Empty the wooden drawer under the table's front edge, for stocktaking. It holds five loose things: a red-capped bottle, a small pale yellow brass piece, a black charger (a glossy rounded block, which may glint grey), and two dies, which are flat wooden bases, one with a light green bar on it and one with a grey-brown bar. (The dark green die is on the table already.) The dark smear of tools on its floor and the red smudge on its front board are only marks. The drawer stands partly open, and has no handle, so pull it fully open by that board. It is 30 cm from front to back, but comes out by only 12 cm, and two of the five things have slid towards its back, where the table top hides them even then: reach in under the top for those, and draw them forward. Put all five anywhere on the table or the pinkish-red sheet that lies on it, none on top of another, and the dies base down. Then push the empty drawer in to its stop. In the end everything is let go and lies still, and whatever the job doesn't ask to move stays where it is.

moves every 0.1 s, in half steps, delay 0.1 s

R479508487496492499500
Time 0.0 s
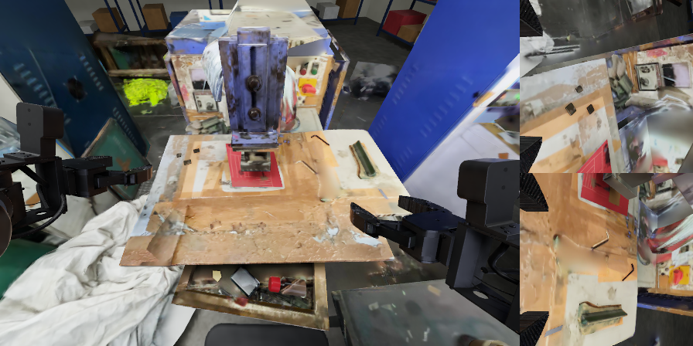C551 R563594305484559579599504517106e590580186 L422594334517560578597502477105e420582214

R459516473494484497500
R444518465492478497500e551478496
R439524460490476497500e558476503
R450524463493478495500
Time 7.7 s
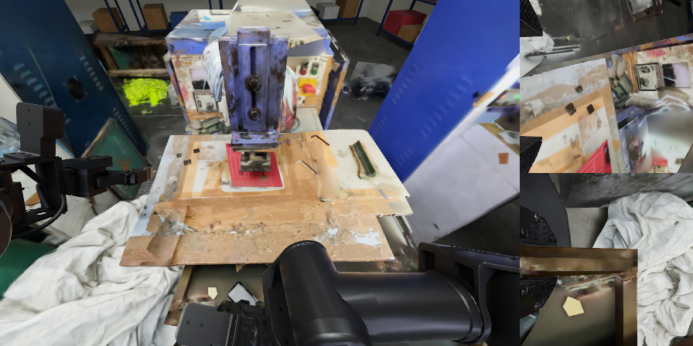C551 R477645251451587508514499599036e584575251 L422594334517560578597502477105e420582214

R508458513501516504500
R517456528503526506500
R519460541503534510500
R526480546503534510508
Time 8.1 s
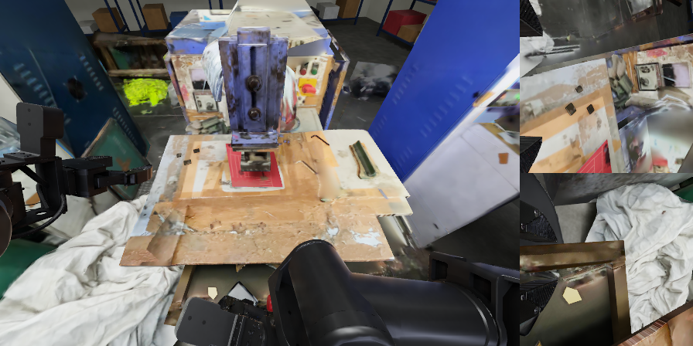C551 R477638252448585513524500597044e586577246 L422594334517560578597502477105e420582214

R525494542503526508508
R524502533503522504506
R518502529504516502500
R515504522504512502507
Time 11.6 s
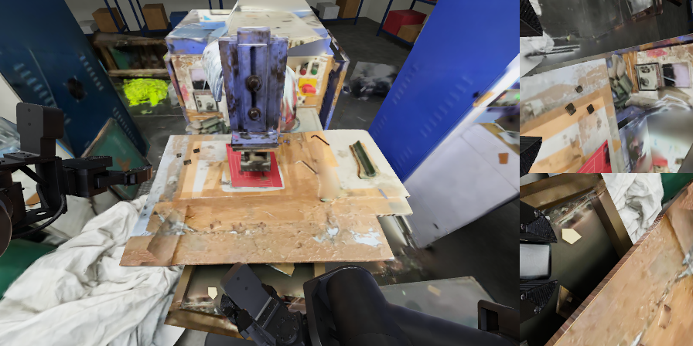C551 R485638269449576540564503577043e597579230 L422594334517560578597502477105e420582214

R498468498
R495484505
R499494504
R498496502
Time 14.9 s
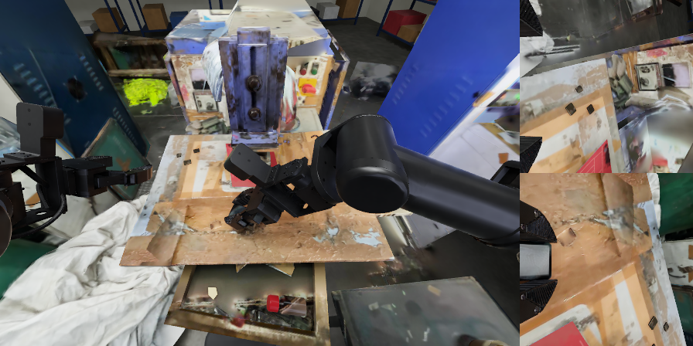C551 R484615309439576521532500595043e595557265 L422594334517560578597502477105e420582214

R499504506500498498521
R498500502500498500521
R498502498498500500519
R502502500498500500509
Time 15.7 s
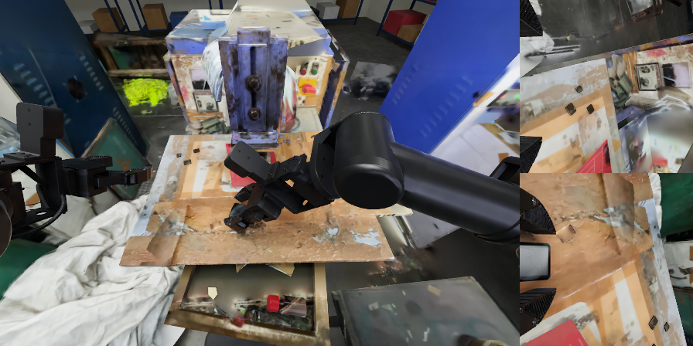C551 R484615310439576520531500595063e594557266 L422594334517560578597502477105e420582214

hold
R497484494506512499500
R496464487512526500500
R478460453512530504500
R476470436512534504500
R472490420506530503490
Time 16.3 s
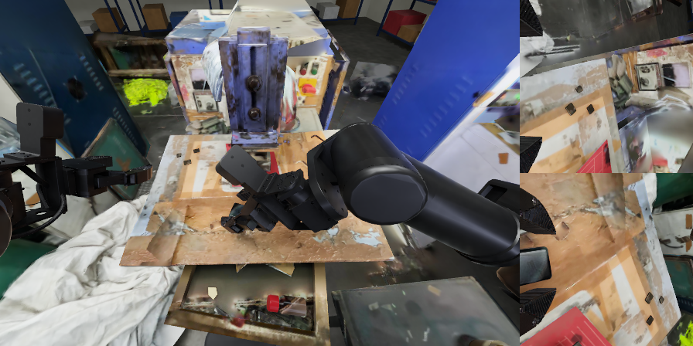C551 R484609307446575539550490586063e590565260 L422594334517560578597502477105e420582214

R472504420502528502490
R476508432500522502492e465538455
R479514431494516503486e478524465
R484518433494518501488
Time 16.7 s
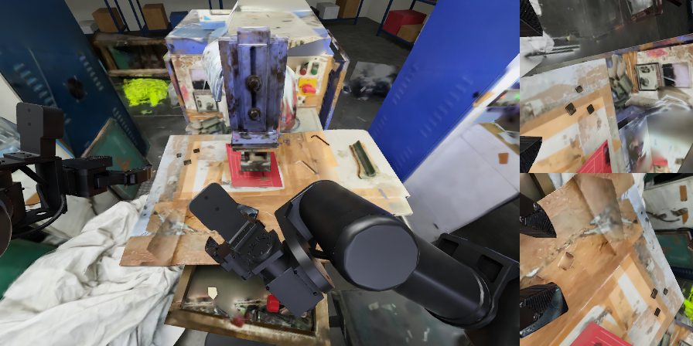C551 R480609294455573551566488574053e581578247 L422594334517560578597502477105e420582214

R478522421492518503492
R482514439492510503500
R483522447487508504491
R483532447483510508491
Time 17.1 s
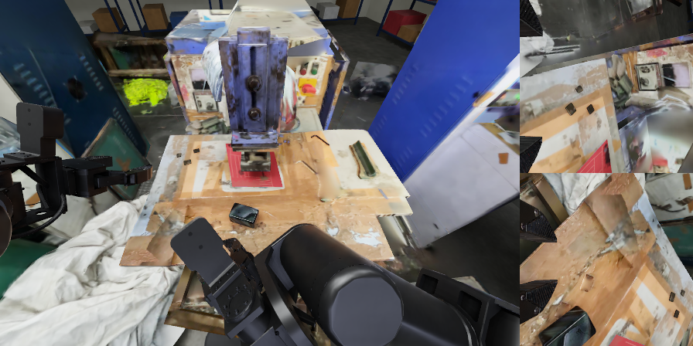C551 R477613282460575553574492567043e577583238 L422594334517560578597502477105e420582214

R483542431479510507493
R490528454487506504500
R487540472490510501500
R488552484490514499500
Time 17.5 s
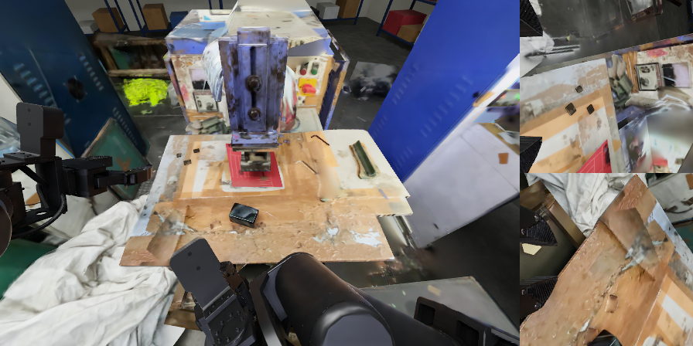C551 R475620273461579548579502562036e575586230 L422594334517560578597502477105e420582214

R485554476490512499500
R488542482492510499500
R490524487494504501500
R493518495498506500500
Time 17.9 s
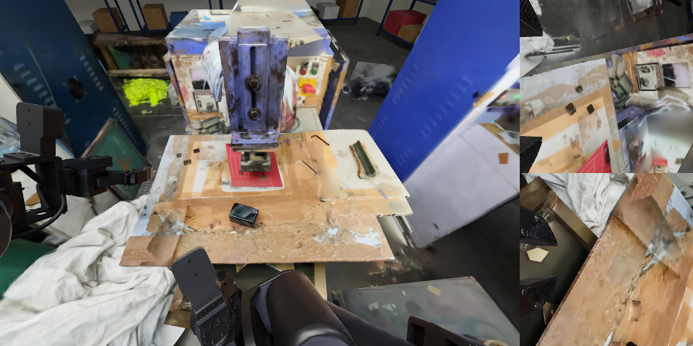C551 R473629270466582546583504555036e573587225 L422594334517560578597502477105e420582214

R494520499500508500500
R493522493498506500500
R495518495498504500500
R493514495498504500500
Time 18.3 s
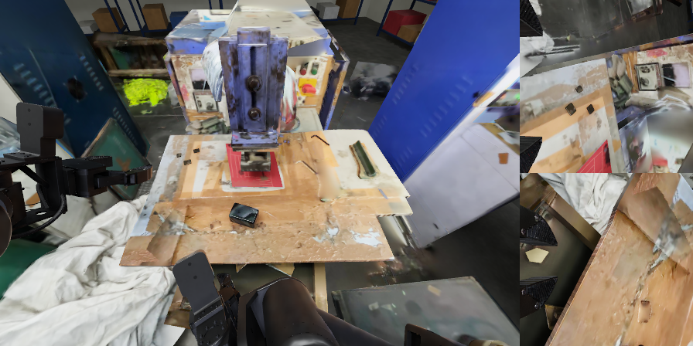C551 R472633271468582548586504551036e571587224 L422594334517560578597502477105e420582214

R494512497498506500500
R494512497
R494514497500504500500e495500505
R495508495
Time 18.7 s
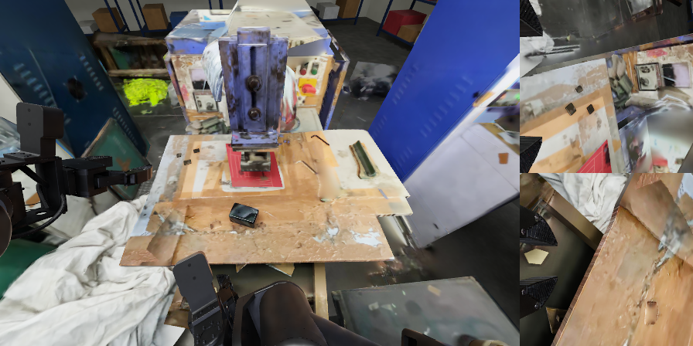C551 R471636271470582548588504548036e570588223 L422594334517560578597502477105e420582214

hold
hold
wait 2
R496518501500508498500
R492536503499516496500
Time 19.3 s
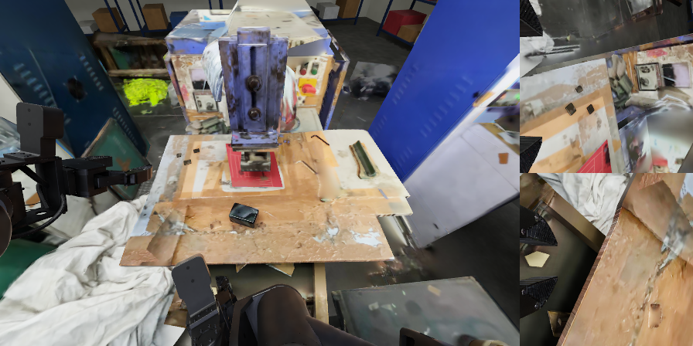C551 R471637271471582549589503546036e570588223 L422594334517560578597502477105e420582214

R491546495499516496500
R495544495501516496500
R497528492498508498464
R495508489498500500464
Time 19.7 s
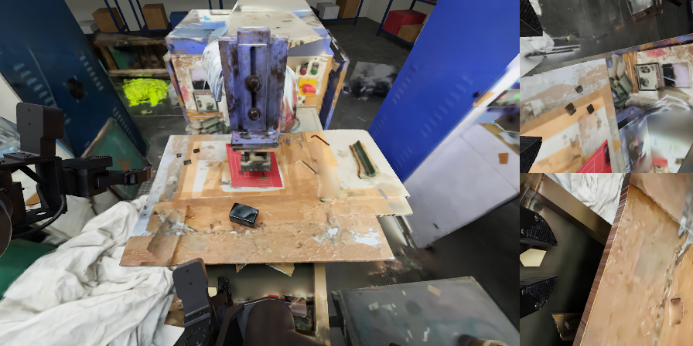C551 R470645272480583553593500536031e565588220 L422594334517560578597502477105e420582214

R497500496500500500475
R496500498500500500480
R496500498500500500480
R496500498500500500480
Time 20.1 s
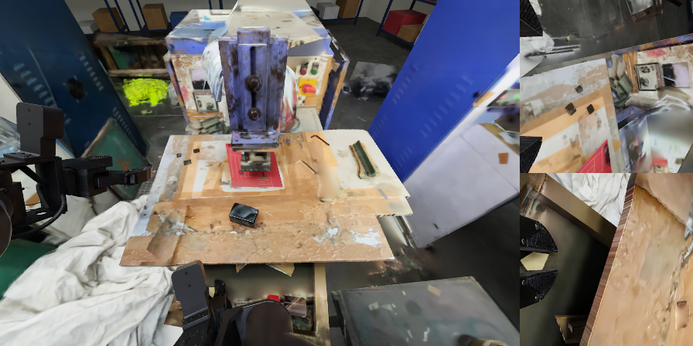C551 R470646271480583553593500536021e564588219 L422594334517560578597502477105e420582214

R504480497498492502490
R512460498498486504490
R521446511499484506490
R521446511499484506490
R515466512502492502490
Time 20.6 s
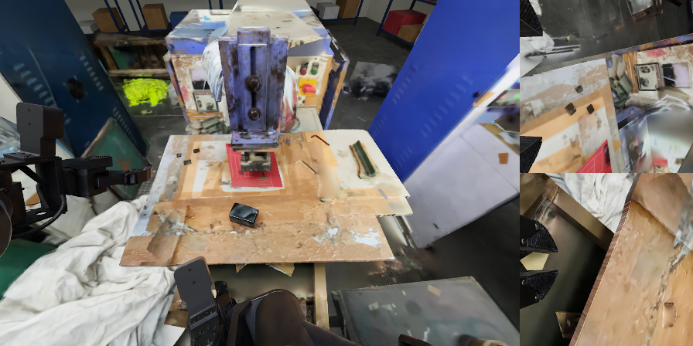C551 R472639269472584547589504546021e570588222 L422594334517560578597502477105e420582214

R507488511
hold
hold
hold
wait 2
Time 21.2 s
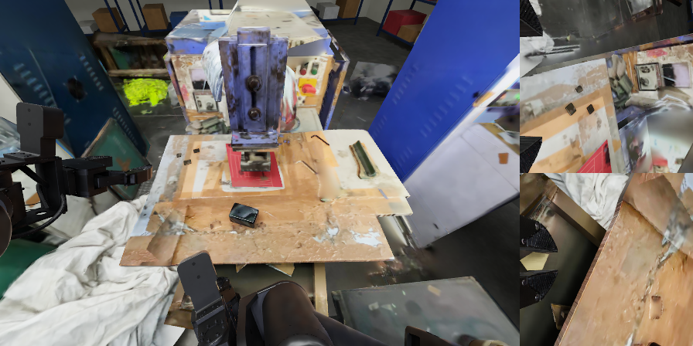C551 R473636270471583547588504547021e572587223 L422594334517560578597502477105e420582214

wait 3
R506480499500494502490
R512460498498488504490
R523432507503484506490
R530414514507482507490
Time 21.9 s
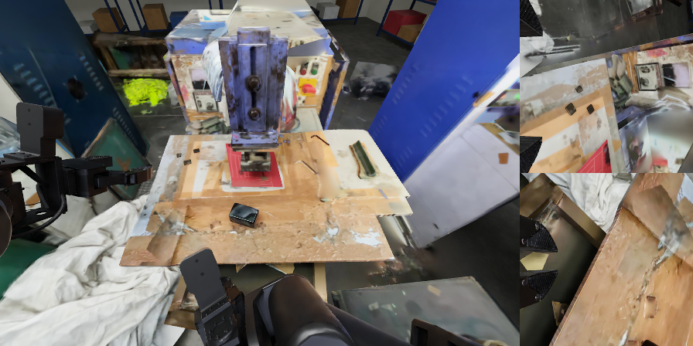C551 R475630269466583544585506553021e575587226 L422594334517560578597502477105e420582214

R535418539515484506490
R534428565524490505490
R528464562520494505490
R516492548512494504490
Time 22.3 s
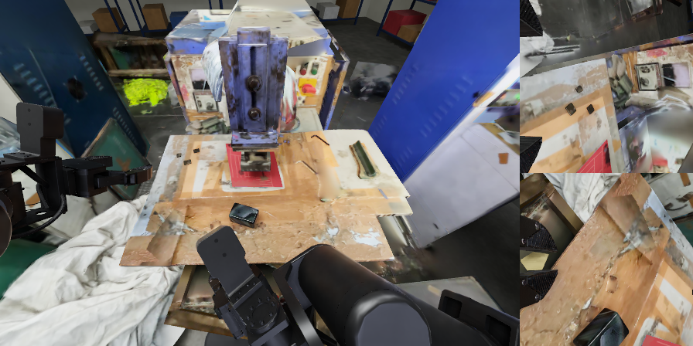C551 R481617276459578548579504562021e583584232 L422594334517560578597502477105e420582214

R515506536508496501490
R512504532508496501490
R509504523
R506504517504498502490e508498499
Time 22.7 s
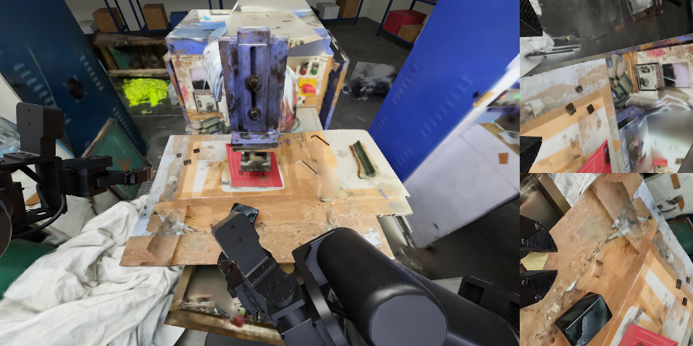C551 R484616284455573551576501565021e590581235 L422594334517560578597502477105e420582214

R504504517e508498497
R507506511
R504506513502498500490
R506506515
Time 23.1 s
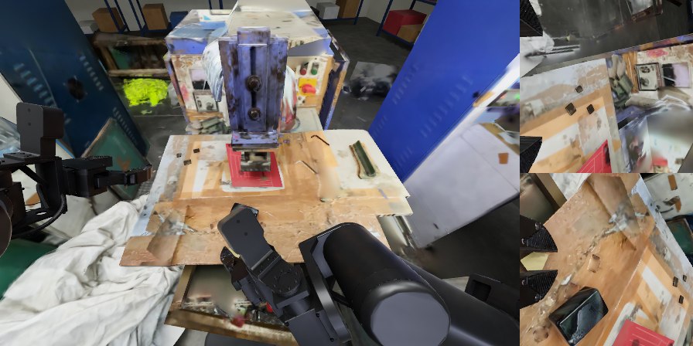C551 R485616288453572552575501566021e591580236 L422594334517560578597502477105e420582214

R505506511502498500490
R501502504502500502521
R500502500500500500521
R499500496498500500518
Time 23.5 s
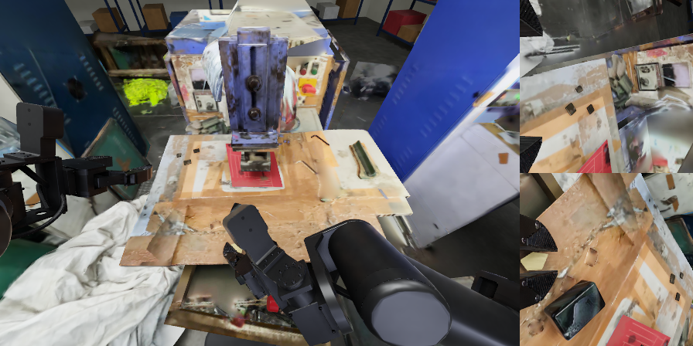C551 R486617290453570553575500567028e593579236 L422594334517560578597502477105e420582214

R498500498500500500508
hold
R496500498
hold
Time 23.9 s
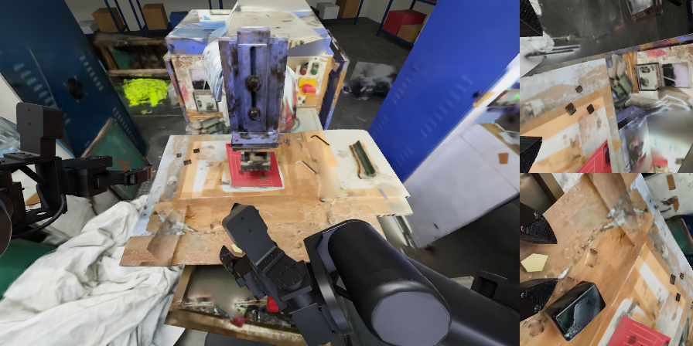C551 R486617289453571553574500567040e593579236 L422594334517560578597502477105e420582214

hold
hold
hold
R516494488498490500500
R532486474498480498500
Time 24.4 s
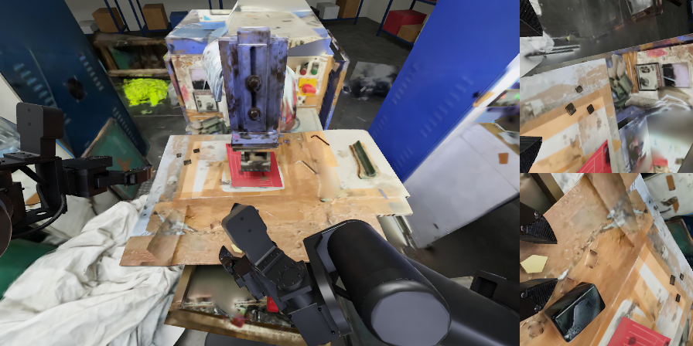C551 R486617288452571551573501568040e595578237 L422594334517560578597502477105e420582214

R548480472502472496500
R551478464500466498500
R557486463501466496505
R557492463501468496505
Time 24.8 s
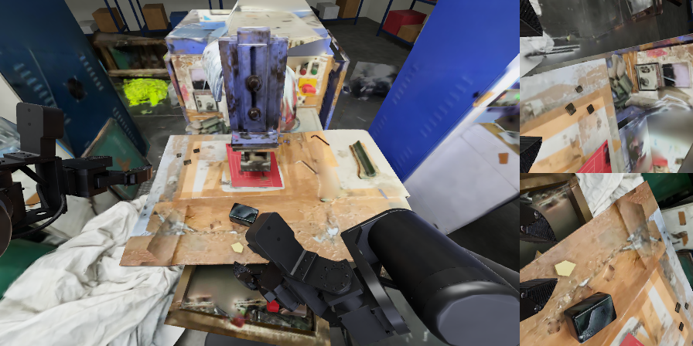C551 R494614280442572538557501582041e608569238 L422594334517560578597502477105e420582214

R556504459501466496506
R556508457501466496500
R556520455501468496505
R552528456500468498500
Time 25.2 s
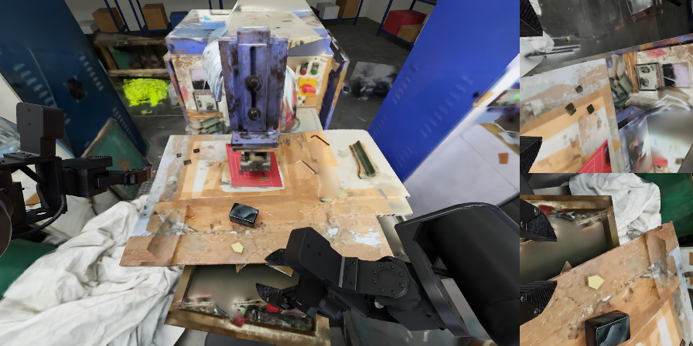C551 R504615272437573524537501593046e621557237 L422594334517560578597502477105e420582214

R537524466498480498500
R531530476499486496500
R527536475498484498500
R529540478496486498500
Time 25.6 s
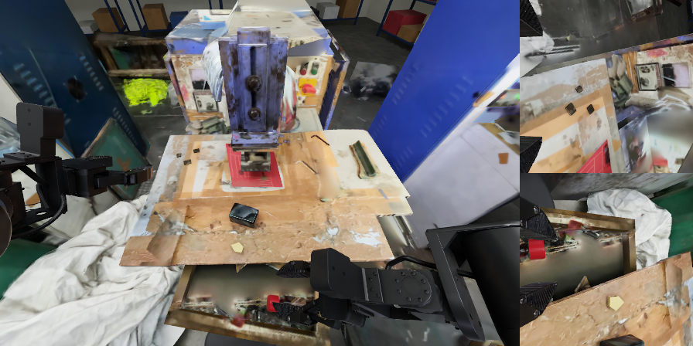C551 R512620265434574512518500598049e629548233 L422594334517560578597502477105e420582214

R523532481498488498500
R516522488500494498500
R511520491498496498500
R509520493
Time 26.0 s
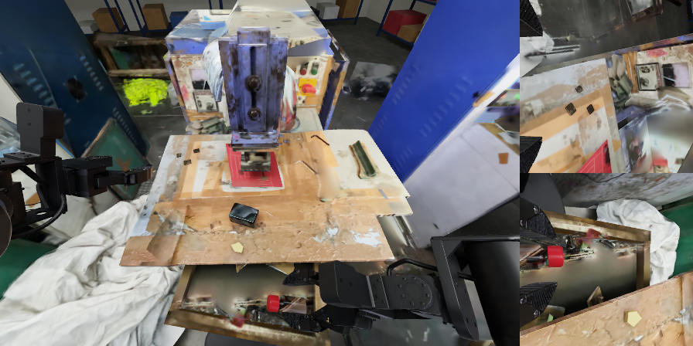C551 R516626262434575507511501599049e631546231 L422594334517560578597502477105e420582214

R507518495500496500500
R505516495
R507516495
R507514495498498500500
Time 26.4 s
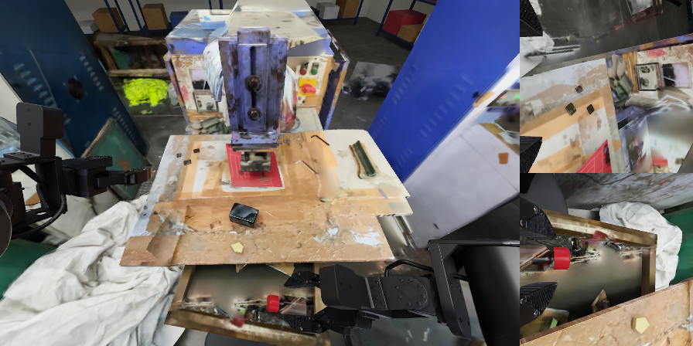C551 R517630261434575506509500600049e631547230 L422594334517560578597502477105e420582214

R505514493
R504512497500498500500
R502506496
hold
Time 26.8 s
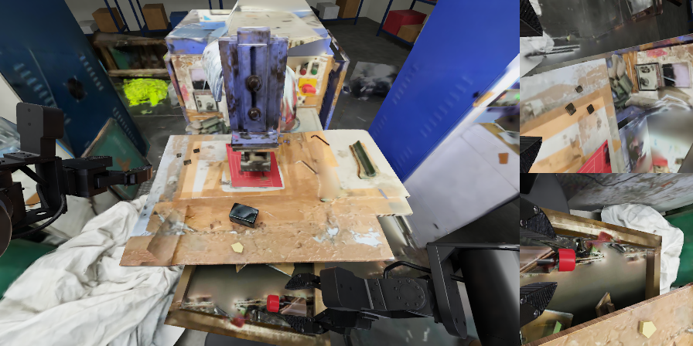C551 R517632261434575505508501600049e631547230 L422594334517560578597502477105e420582214

hold
hold
R504518497
R508536497498498500500
R503546494492496499500
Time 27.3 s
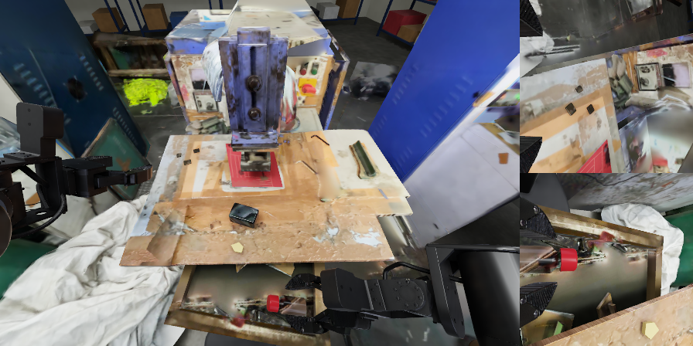C551 R518634261434575504507501600049e630548230 L422594334517560578597502477105e420582214

R492546499492496499500
R492526503496498499460
R496506501500500500460
R498498502500500500460
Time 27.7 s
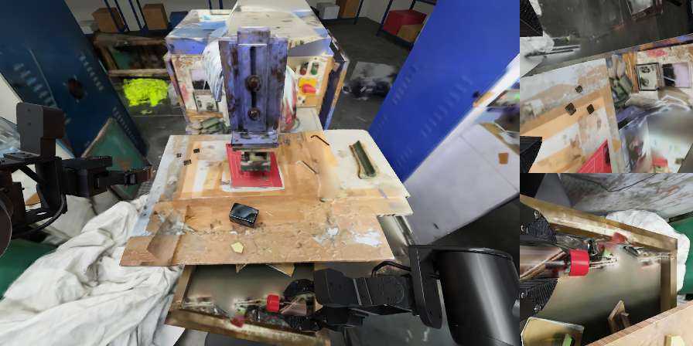C551 R518641260434575500505505600038e628551231 L422594334517560578597502477105e420582214

R500500502500500500465
R498498502500500500465
R498498502500500500465
R499478508
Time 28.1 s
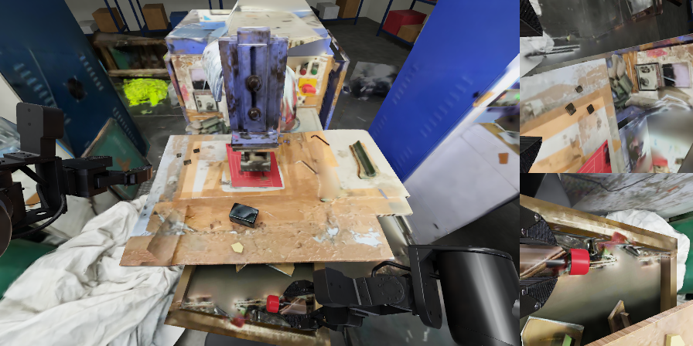C551 R517641260434575500505505600036e628551231 L422594334517560578597502477105e420582214

R498458514502502502490
R497446520
R500448518
R500468514
